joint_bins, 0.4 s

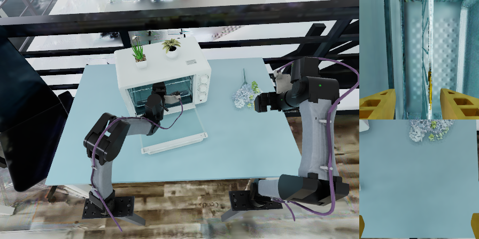R joints -12 76 97 -83 -5 -10, 273 -352 314, 47 0 -88, 0 -100 0, 93. L joints -33 118 64 55 -27 90, 509 74 198, 100 -10 1, 1 0 -100, 39. Camera -140 -4 893, 54 0 -84, -4 -100 -2

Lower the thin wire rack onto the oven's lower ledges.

128 128 128 128 128 128 255 131 132 133 127 131 130 109
